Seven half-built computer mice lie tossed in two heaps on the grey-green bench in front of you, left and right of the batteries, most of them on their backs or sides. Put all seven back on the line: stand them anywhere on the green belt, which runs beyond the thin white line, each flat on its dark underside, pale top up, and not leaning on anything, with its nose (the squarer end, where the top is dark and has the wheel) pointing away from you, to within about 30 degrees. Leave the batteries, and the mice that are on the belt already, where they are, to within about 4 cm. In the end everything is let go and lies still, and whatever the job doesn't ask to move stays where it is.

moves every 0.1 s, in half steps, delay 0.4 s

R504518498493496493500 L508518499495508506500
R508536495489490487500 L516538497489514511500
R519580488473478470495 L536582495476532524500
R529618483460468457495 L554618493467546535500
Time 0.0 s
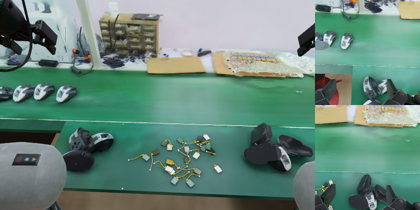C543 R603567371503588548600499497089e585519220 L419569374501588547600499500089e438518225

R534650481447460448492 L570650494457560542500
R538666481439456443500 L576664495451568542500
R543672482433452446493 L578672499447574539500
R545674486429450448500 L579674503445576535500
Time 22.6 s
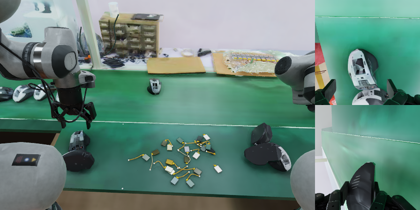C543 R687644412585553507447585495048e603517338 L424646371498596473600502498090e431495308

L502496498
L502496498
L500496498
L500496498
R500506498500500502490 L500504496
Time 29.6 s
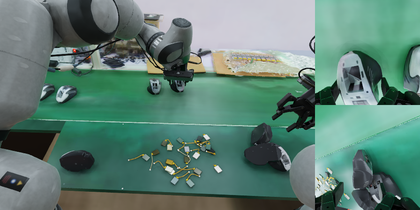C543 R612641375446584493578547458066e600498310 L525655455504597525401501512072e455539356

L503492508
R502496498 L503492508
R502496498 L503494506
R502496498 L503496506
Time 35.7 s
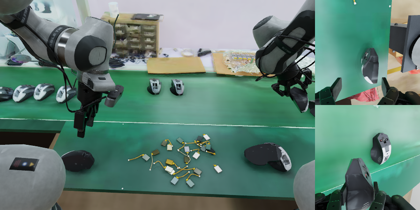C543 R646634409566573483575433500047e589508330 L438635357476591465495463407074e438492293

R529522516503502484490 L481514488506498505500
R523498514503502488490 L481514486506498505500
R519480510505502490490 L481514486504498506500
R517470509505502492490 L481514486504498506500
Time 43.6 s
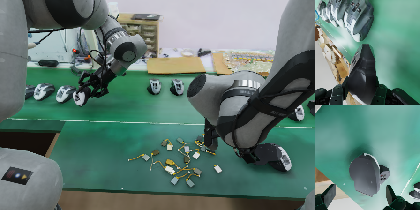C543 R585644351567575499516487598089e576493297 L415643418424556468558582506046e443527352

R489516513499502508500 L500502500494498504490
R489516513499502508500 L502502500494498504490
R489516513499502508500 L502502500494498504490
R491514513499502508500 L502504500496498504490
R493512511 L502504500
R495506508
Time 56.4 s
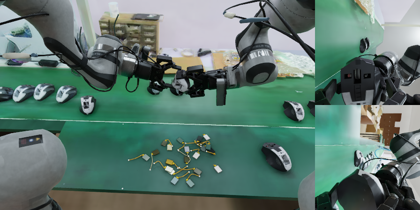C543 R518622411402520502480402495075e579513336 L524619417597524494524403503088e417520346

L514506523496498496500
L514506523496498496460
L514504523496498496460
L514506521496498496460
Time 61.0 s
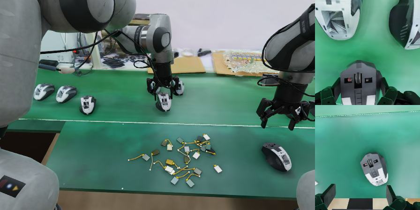C543 R603636362498596471600501496089e590493294 L506654424506597475599496510071e455528350

R517520507506496497500 L462500497497502508490
R517510511508496497500 L462500497497502508490
R515504513508498497500 L465498495497502506490
R515502513508498497500 L476496496
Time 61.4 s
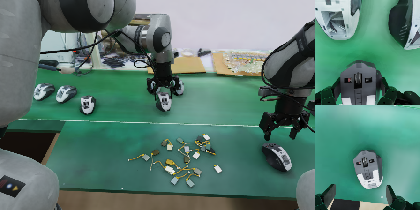C543 R606644358502595470600501509089e590493297 L507654424506597475599496510071e455528350

R515502511508498497500 L488496495
R515502511508498497500 L494494495
R515502511508498497500 L494494495
R515502511508498497500 L494494495
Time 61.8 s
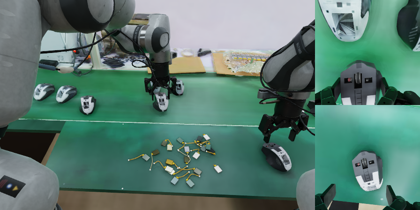C543 R606646357502595470600500509089e590493299 L503655424503597474600499510071e454528350

R515502511508498497500 L494494497
R513502507 L494494497
R506502503 L494494497
L494494495
L494494495
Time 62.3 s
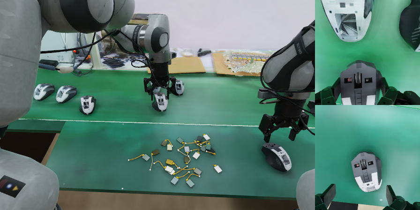C543 R607646358503596471600500510089e590493299 L502655424503597474600500510071e454528350

L496496496
L496496496
L496494496
L496494496
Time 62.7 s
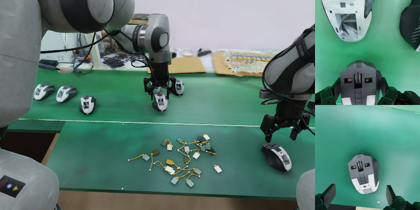C543 R608646359504596473599499510089e590493299 L502655424503597474600500510071e454528350

L496494496
L496496496
L496496496
L496496496
L498496496
L498496496
R500508496 L497504492
R501518494500498502500 L499512488
R505542488 L499526484500504500490
R509562483 L500542480
R510578481 L501542484
R510586479 L505540490
R509580483 L506528496
R507570487 L506518497506502497490
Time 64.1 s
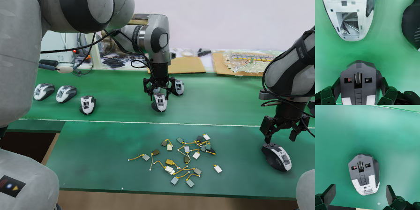C543 R608648358504597475599499511089e590494300 L501656423502596473600501509071e454528350

R505552492 L506510499506502497519
R504540496 L506510499506502497519
R502526500 L506510499506502497519
R502518502 L506510497506502497513
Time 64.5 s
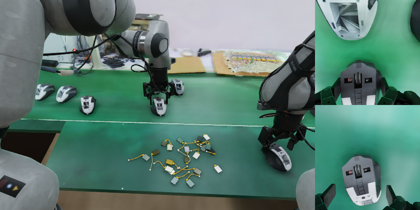C543 R609658355504597475599499512089e590496308 L501660422501596472600502509071e455530351

R500512504 L506496499
R500512504 L504482502
R500510504498500502460 L501442508
R500510504498500502460 L499406514
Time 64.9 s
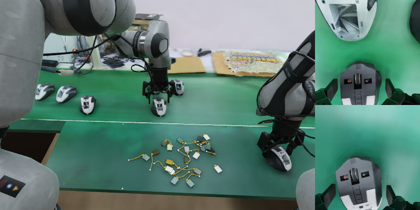C543 R609662354504597474599499512089e589498313 L501660422501596473600501509087e455530351

R500510504498500502460 L499368512
R500510504498500502460 L497346506
R500510504498500502460 L496362498
R500510504498500502460 L497390492
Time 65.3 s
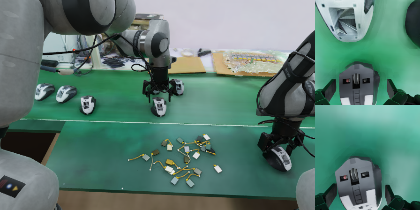C543 R609662354504597474599499512081e589498313 L502658423502597474600501509090e455528350

R500510504498500502460 L499436488
R500510504 L501472488494498497500
R500510504 L503492488494498497500
R500510504 L503498490494498497500
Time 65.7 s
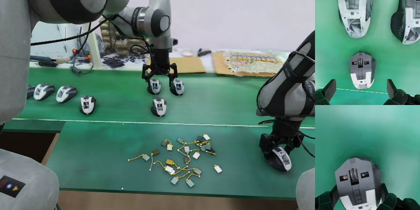C543 R609662354504597474599499512072e589498313 L502638426501597476600501508090e453521345

R501498506 L505498492496498496500
R501484506 L507498493496498496500
R504454524498504500490 L507498493496498496500
R508422542 L507498493496498496500
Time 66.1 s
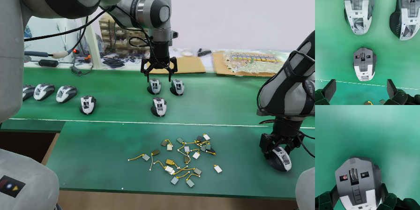C543 R609662354503597474599500512072e589498313 L501632426500597476600502507090e452519343

R515400577498510500490 L507498493496498496500
R519390605500514500490 L507498493496498496500
R525402630500520500490 L508498495
R528418644498522500490 L506498497
R531438652494524499490
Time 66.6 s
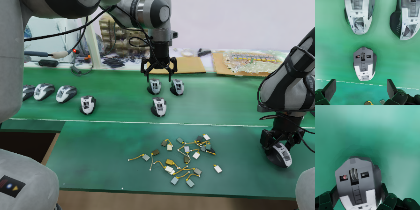C543 R610659358503597474599500512072e590497312 L501632425500597476600502507090e452519343

R534456658492524499490
R534478662492524499490
R534494666490524499490
R529522648490522499490
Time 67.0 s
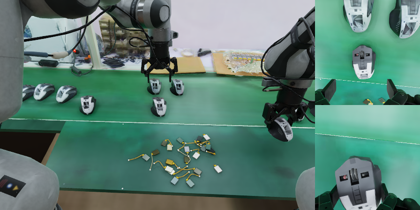C543 R614644377500597477600501505072e590497310 L501632424501597474600501508090e452519343

R525544630490520499490
R516566591490516499490
R509576557492512499490
R503564530492508499490
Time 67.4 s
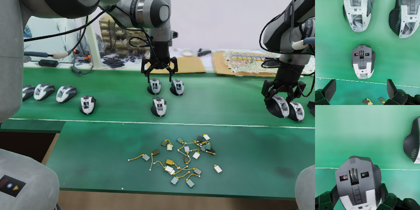C543 R619639400497597478600502495072e590503323 L502632424501597474600501508090e452519343

R500546518494506499490
R497520514498506498490
R497502514500506498490
R497492512500506498490
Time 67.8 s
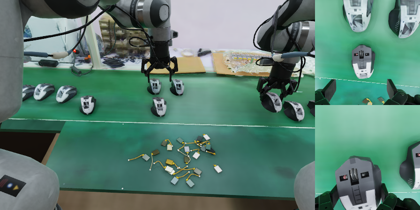C543 R622649413496597476599501490072e591514337 L502632425502597474600501509090e452519343

R495488510500506498490
R495490508
R495490506
R494492504
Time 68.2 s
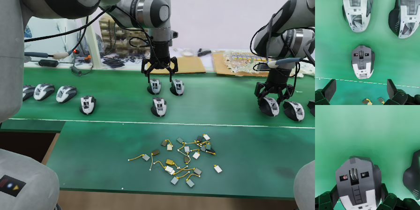C543 R622654413496596474599501489072e591518341 L502632425502597474600501509090e452519343

R494492504
R494492504
R494492504
R494492504
R494492504
R496494500
R498494498
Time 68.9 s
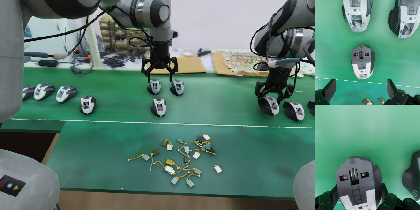C543 R622654414496596474599501489072e591518341 L502632425502597474600500509090e452519343

R500496496
R499496494
R499496494
R499496494
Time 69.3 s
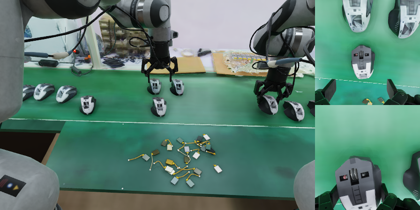C543 R622654415496597475599501487072e591518341 L502632425502597474600500508090e452519343

R499496494
R499496494
R499496494
R500496496
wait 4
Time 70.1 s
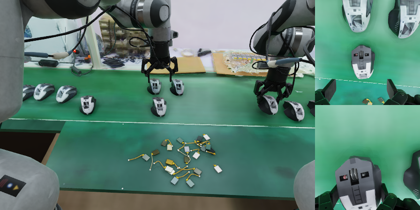C543 R621653415496596474599501486072e591518341 L502632425502597474600500508090e452519343

R502504498
R502512498
R502526498
R502538496500498498490
R502546498
R502548502
R503540508
R505530510506498499490
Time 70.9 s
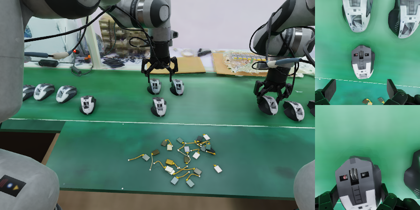C543 R621654414496596473599501486072e591518341 L502632425502597474600500508090e452519343

R505520512506498499490
R505512514506498499490
R503510514506498499517
R503510512506498499517
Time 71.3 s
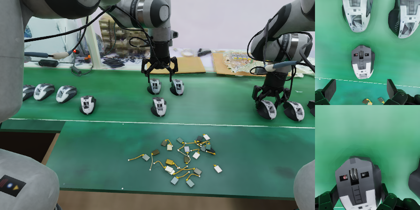C543 R621659413496596471599500487072e591521343 L502632425502597474600500508090e452519343

R503510512506498499517
R505510510506498499511
R505498514506498499500
R506484518506498499500
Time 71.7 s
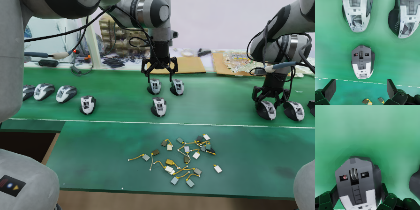C543 R621660413496596471599500487075e591521344 L502632425502597474600500508090e452519343

R506446524
R504412524
R503374516
R505350508
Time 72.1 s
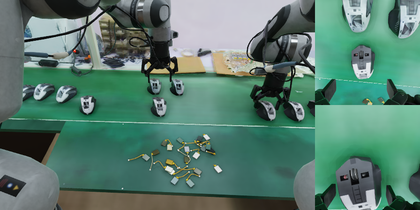C543 R621660413496596472599500487089e591521344 L502632425502597474600500508090e452519343

R506364497
R505390492
R505438488
R505474488
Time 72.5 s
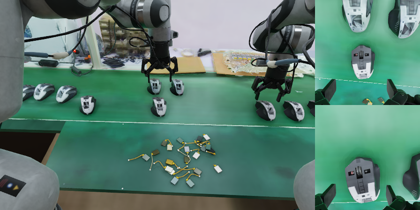C543 R621649418496596473599501487089e591518341 L502632425502597474600500508090e452519343

R505498490
R505506490
R503506492
R503506494
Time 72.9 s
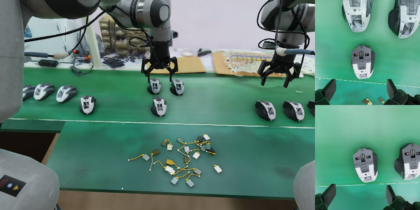C543 R621632419495597475599502487089e591511334 L502632425502597474600500508090e452519343

R503506494
R503504494
R502504496
R502502498
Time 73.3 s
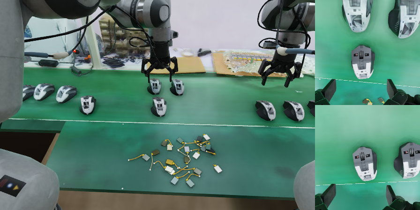C543 R622632418496596474599501488089e591511334 L502632425502597474600500508090e452519343

hold
hold
hold
hold
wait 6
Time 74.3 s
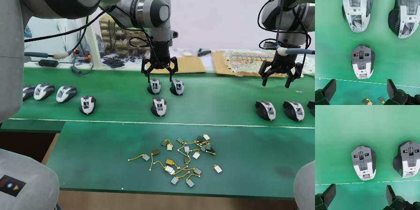C543 R622632417496596473599501488089e591511334 L502632425502597474600500508090e452519343

hold
hold
hold
hold
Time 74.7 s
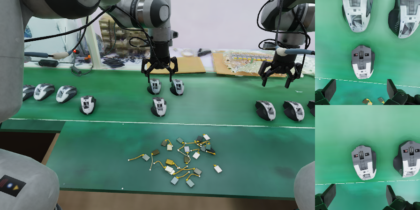C543 R622632417497596473599500488089e591511334 L502632425502597474600500508090e452519343

hold
hold
hold
hold
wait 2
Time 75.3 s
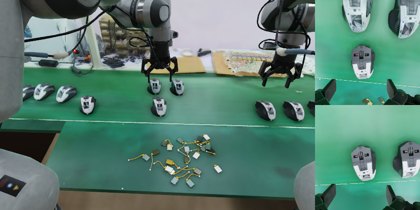C543 R622632417497596474599500488089e591511334 L502632425502597474600500508090e452519343

hold
hold
hold
hold
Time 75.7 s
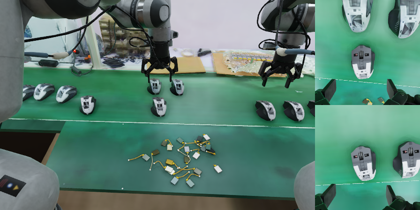C543 R622632417497596474599500488089e591511334 L502632425502597474600500508090e452519343

done
